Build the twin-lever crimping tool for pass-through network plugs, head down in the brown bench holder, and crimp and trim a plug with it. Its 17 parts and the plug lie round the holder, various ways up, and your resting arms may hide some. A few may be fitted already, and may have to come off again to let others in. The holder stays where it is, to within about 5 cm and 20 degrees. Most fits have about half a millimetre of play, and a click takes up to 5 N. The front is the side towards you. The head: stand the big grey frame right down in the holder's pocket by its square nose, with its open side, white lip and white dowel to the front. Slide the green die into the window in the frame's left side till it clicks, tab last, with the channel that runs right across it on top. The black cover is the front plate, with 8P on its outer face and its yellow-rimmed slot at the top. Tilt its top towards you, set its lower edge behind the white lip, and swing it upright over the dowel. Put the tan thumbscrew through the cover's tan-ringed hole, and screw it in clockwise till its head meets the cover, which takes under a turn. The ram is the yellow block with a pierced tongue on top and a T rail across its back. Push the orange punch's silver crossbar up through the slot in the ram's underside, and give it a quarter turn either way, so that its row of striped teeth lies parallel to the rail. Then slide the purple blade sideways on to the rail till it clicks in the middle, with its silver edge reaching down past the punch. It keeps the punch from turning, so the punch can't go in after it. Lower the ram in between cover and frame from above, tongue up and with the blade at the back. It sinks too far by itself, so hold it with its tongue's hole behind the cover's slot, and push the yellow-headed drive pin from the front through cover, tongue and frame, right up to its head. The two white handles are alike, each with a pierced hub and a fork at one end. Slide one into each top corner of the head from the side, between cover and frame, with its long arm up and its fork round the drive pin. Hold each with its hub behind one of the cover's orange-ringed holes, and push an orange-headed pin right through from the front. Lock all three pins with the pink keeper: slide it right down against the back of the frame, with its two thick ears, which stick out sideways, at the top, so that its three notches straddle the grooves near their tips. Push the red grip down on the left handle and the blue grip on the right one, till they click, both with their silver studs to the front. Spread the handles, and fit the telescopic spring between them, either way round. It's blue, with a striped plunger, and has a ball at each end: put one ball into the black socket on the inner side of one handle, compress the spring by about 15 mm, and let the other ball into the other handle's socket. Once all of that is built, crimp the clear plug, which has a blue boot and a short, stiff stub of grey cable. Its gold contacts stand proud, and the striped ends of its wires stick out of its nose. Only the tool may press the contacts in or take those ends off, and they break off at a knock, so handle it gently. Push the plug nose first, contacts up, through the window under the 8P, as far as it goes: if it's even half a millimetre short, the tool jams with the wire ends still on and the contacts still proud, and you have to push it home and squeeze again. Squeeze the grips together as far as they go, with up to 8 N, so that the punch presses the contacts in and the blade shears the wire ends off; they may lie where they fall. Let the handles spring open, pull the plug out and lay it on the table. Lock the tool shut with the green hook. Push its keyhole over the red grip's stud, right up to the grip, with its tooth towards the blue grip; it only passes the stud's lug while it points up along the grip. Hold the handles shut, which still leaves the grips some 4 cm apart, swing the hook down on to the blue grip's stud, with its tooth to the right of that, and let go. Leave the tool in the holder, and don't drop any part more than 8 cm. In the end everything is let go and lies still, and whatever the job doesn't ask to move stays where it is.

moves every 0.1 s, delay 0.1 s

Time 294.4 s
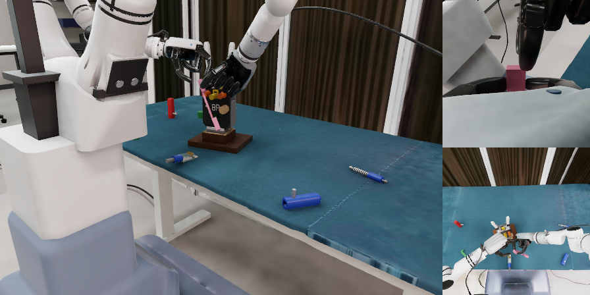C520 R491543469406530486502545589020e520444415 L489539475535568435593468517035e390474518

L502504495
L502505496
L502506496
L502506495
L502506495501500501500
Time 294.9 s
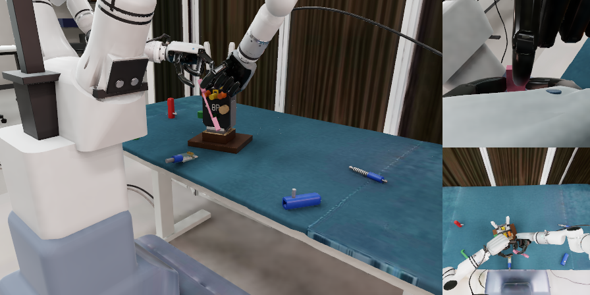C520 R491543469406530486502545589019e520444415 L490541473535567435593468517035e392478518

L502506495
L501503495500501501468
L499501497500501500468
L499500499500500500493
L499500499500500500493
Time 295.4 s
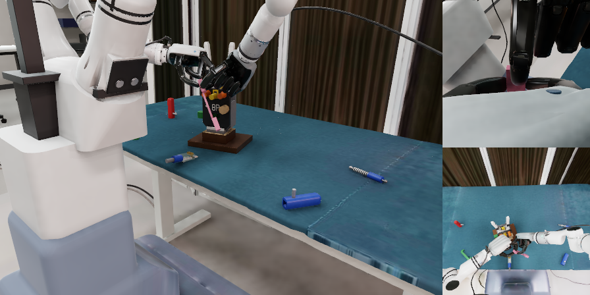C520 R491543469406530486502545589020e520444415 L491542472535568436593468517011e394479517

L499501499500500500493
hold
hold
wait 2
R500501500500500500519
R500501500500500500519
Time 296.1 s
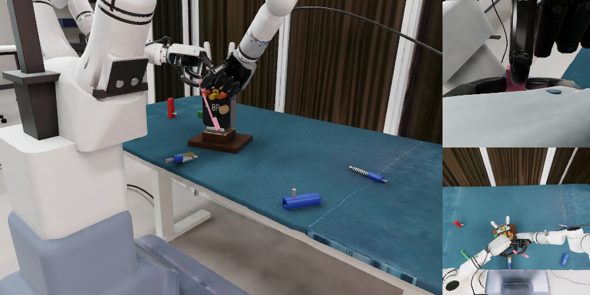C520 R491543469406530486501545589020e520444415 L491542472535568436593468517011e394480517

R514495502500500500515
R527491504500500500506
R522494502
R510500500500501502500
R506501501500503505500
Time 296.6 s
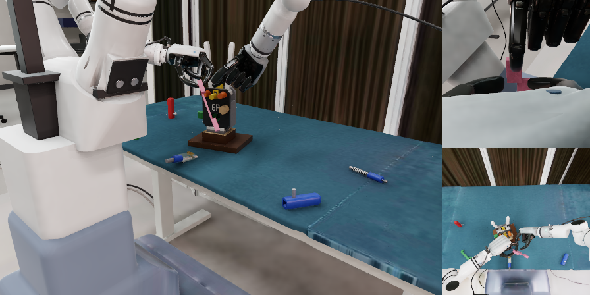C520 R498541471406530487502545589027e520445415 L490543471535568436593468517011e393479517

R504505503500506506500 L490495510497498499493
R499507504500507507500 L479491519494496498493
R498505502499504505500 L483495519497496498493
R498505502499505506496 L482495519497496498493
R498506504500507508500 L478492521494496497493
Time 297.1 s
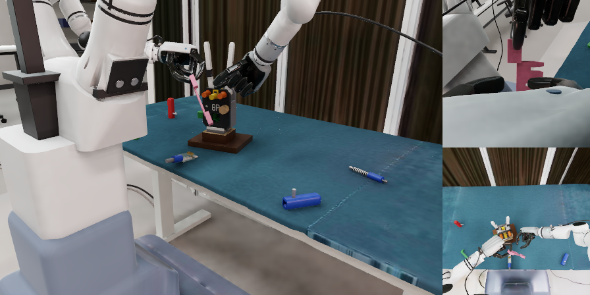C520 R500542473402521495506545589027e524450414 L484540476539562432592467523011e386478517

R498506502500506507500 L481495521496496498493
R497506503500507508500 L480495522497496498493
R497506506499510510500 L476492524494495497493
R497507503499509509500 L478495524496495498493
R497506504499509509496 L479495524495495498493
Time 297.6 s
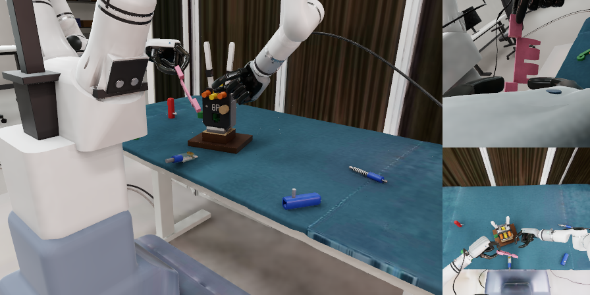C520 R499545475401507509511547588027e527456414 L474536486547552429588466533011e377475515

R497506504498510511500 L477493526493494497493
R497506503498509509500 L480496524495494498493
R497506503499509509500 L482498525494494497493
R497505505499511510500 L480497529491493496493
R498505502498509509500 L482500527493493497493
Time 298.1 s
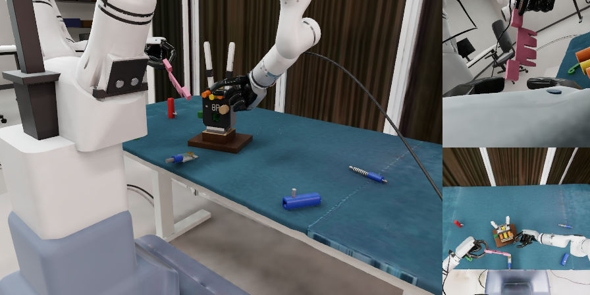C520 R498547478404492525518550584026e530462412 L464533497557539427582467546011e370474513

R498504503498509510495 L485500527492493496493
R498504504497511511495 L485500530489492495493
R497503502498509509500 L487502524493494497493
R498503503498509509500 L488502525492494496493
R498503504497512511500 L487501531489492495493
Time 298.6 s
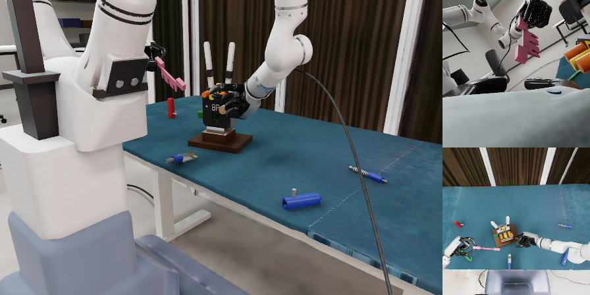C520 R497549480412478541523557579020e532467410 L456532511567522429574471561011e367479512

R497503502497509508500 L490503524493493497493
R498503503497509509495 L495502524492493496493
R499503505497512512495e505511492 L497501530487491494493
R497504504496514514500e505512492 L502503536487490494493
R498503504495514513500 L507503534487490494493
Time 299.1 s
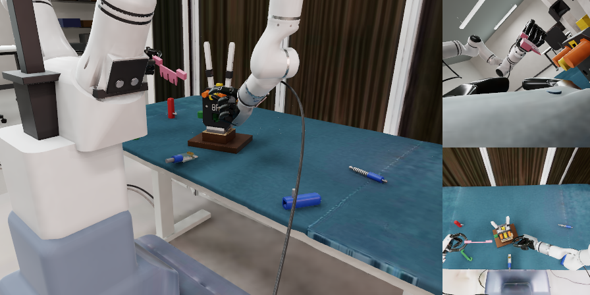C520 R496550482427466559527565571015e534471409 L453533525578502437562479576011e366486511

R498503505495514513500 L514503532487490494493
R498503505496514513500 L519503530486490494493
R498503504496513513500 L527503524487491494493
R498501504496512512500 L532503519488492495493
R498501503497509509500 L526502512491495496493
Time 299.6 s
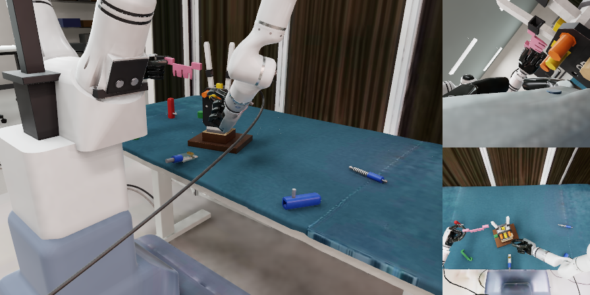C520 R496551485452458576527576559015e534475408 L461536540587481454546494589011e371494511

R498501503496508508494 L527501502495497497493
R499501505496510509494 L533502496497497498493
R498500504497508508500 L530500493497499498493
R497501504497508509496 L529500490497500498493
R498501505496510510500 L531501488
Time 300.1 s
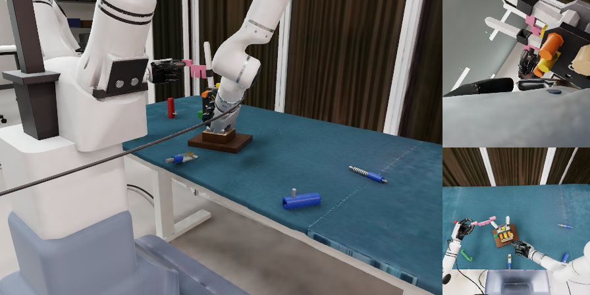C520 R496552487471457585523583550003e533477410 L475537540588475460541499591011e379499511

R497501504496508508500 L529500487
R498501505496509509500 L526501486
R498502506496510510500e498503504 L525501485
R496501504496508509500 L522501485
R498502503496507508500 L515501487
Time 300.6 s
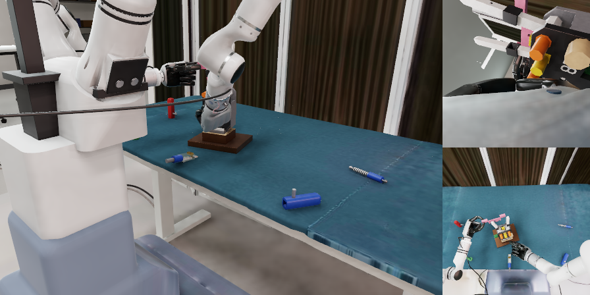C520 R495553489492460591517590541000e532477412 L488539533588474460541500591011e386504511

R499502504497506507500 L510502488
R498501504497505506500 L509501488
R497501503497504505500 L507500490
R497501502498504504500 L506499493
R499501501499502502500 L504498496
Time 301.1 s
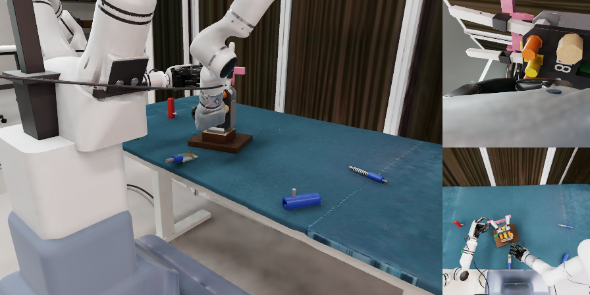C520 R495553491506465594511593534000e530477414 L492540527588474460541500591011e389507509

R498501502498504505500 L502498499e498504498
R498501505496507507500 L501498501e498503498
R497502506496507509500
R496503506495507509500e496498505
R499503504496505506500
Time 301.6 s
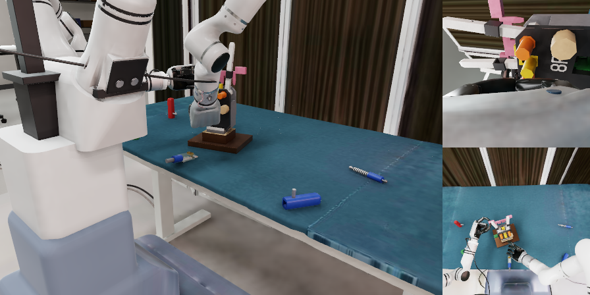C520 R495554493518471594504596528000e529476417 L493540526588474460541500591011e389508509

R499500503499502503500
hold
hold
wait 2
R502500503
R503500506
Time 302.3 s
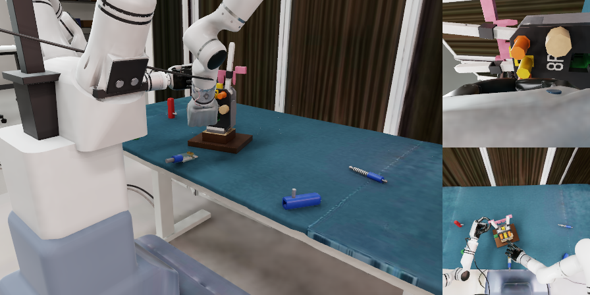C520 R495555494522474594501597526000e528476417 L493540526588473460541500591011e389508509

R502500505
R501500505
R502500506
R502500505
R502500505
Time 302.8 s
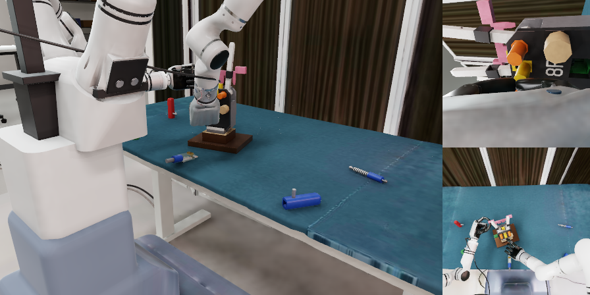C520 R496555497523474594501596526000e528475417 L493540526588473460541500591011e389508509

R502500506
R502499505
R501499503
R501499501
hold
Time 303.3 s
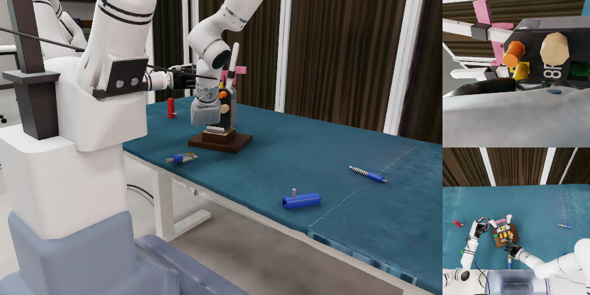C520 R497555498522474594501597526000e528475418 L493540526588473460541500591011e389508509

hold
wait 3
R499499497
R497499493
R495501488
R495502484
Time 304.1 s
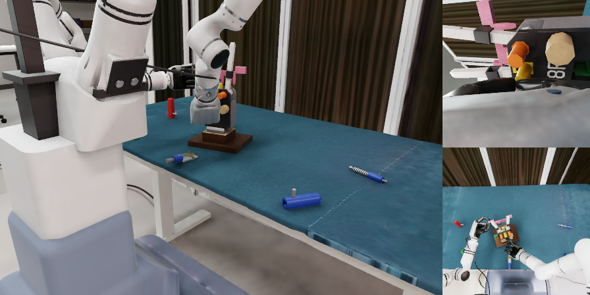C520 R496554497523474594501596527000e528475417 L493540526588473460541500591011e389508509

R499504484499498498514
R503506486499497496506
R507506488499497495500
R506506488499497496500
R508506484499495494505
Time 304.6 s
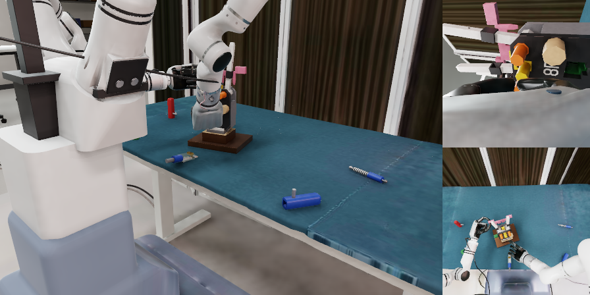C520 R498556491518473595505596526003e530476414 L493540526588473460541500591011e389508509

R510508480500494492505
R512509478500493491500
R512508477500492490500
R512507477501492489505
R511507476502491489505
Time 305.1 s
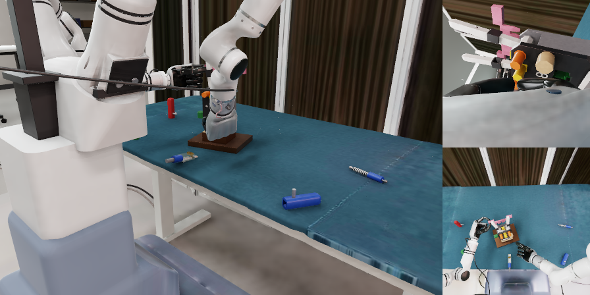C520 R503559482502471596518594529003e534476408 L493540526588473460541500591011e389508509

R511507476502490488500
R513507477502491487500
R512506477503490487507e509505476
R511506476503489486507e509506474
R512507476503489486505
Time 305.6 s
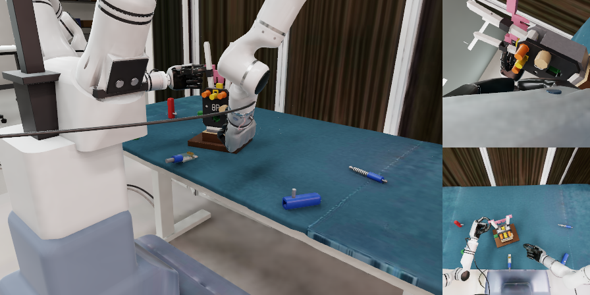C520 R509561471477468592533586538005e538478398 L493540526588473460541500591011e389508509

R510506477503489486500
R510506478504489485510
R509505479504489485510
R509505480503489485506
R509505480503489486500
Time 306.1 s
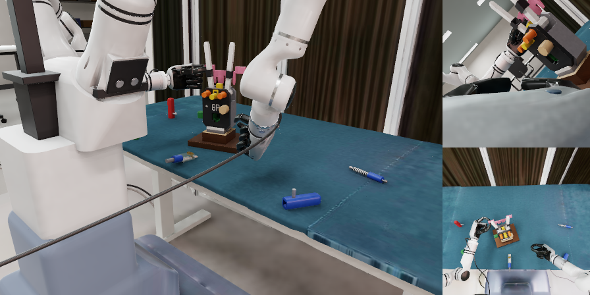C520 R514564460452472583546573551012e541480389 L493540526588473460541500591011e389508509

R510505481503489485500
R509506481503489485500
R509505482504489486511
R508505481503489485511
R507505482503489485507
